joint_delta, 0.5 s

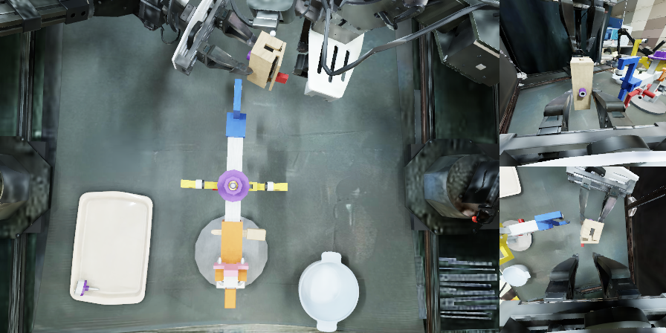R joints -29 0 -3 4 77 -16, 181 -99 248, 7 26 -96, 98 -21 1, 27. L joints 46 32 7 80 -77 -51, 215 -34 169, -46 -89 -1, -89 46 3, 37. Camera -3 -2 699, 7 -5 -100, 0 -100 5

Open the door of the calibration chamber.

R505499536496462524501 L501496502498501502463
